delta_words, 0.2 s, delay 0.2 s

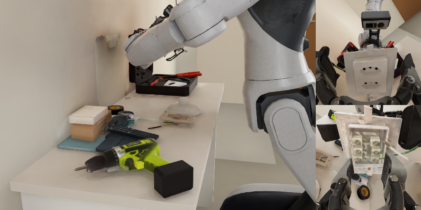R 22 117 1281, -24 -2 -97, -74 -65 20, 49. L 50 75 1268, 42 -20 88, 73 65 -21, 109. Camera 388, 0 28 96, 100 1 0

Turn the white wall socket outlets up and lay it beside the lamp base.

R left 1 up 1 away 1 tipaway 0 close 43 L right 1 away 1 close 62
